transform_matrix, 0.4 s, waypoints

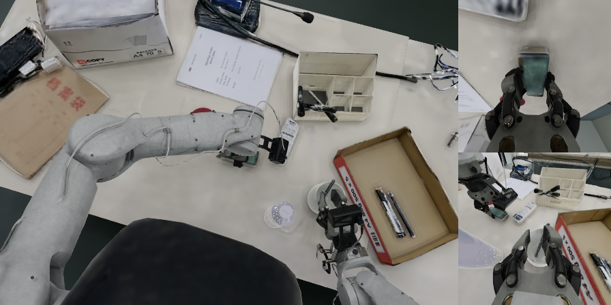R 360 -239 128, 85 46 -26, 48 -88 0, 25. L 419 9 24, 0 -1 -100, -100 -6 0, 40. Camera 191 -23 1012, 22 7 -97, 29 -96 0
right matrix: 0.231 0.477 0.848 0.360 0.124 -0.879 0.461 -0.239 0.965 -0.001 -0.262 0.128; gripper: 0.025
left matrix: 0.062 -0.998 0.002 0.419 -0.998 -0.062 -0.006 0.009 0.006 -0.002 -1.000 0.024; gripper: 0.040

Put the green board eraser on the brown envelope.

right matrix: 0.230 0.477 0.849 0.343 0.125 -0.879 0.460 -0.251 0.965 0.001 -0.262 0.136
left matrix: 0.062 -0.998 0.002 0.419 -0.998 -0.062 -0.006 0.012 0.006 -0.001 -1.000 0.044; gripper: 0.000
